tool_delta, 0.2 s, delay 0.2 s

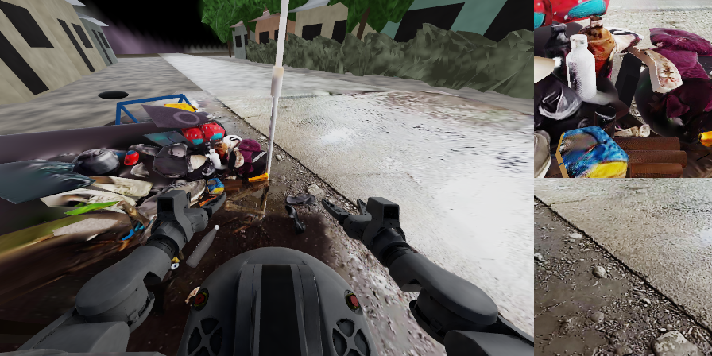R 267 424 352, -2 39 92, 100 2 1, 119. L -219 400 365, 2 35 94, 100 -1 -1, 119. Base. Camera 966, 0 66 75, 100 0 0

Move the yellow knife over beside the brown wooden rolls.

R500500500 L500500500 B520504500
